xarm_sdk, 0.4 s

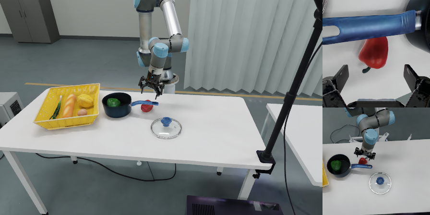R 446 204 101, 7 -24 -97, 26 -93 25, 88. Camera 1254 875 720, -67 -48 -56, -58 81 0
arm.set_servo_cartesian([446.4, 204.3, 101.1, 165.5, 0.1, 15.8])
arm.set_gripper_position(850)

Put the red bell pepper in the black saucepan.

arm.set_servo_cartesian([442.6, 209.3, 91.8, 165.3, -0.1, 14.7])
